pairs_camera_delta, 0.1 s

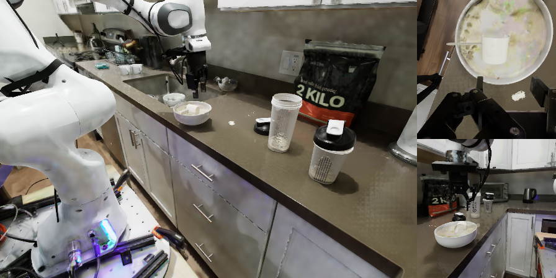R -35 -183 848, 7 85 53, 41 -51 76, 65. Camera 408, 0 -86 -50

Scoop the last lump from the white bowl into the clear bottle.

position x=-26 y=+27 z=+15 rotation rx=+2.1 ry=+1.4 rz=-0.8 grip=-1
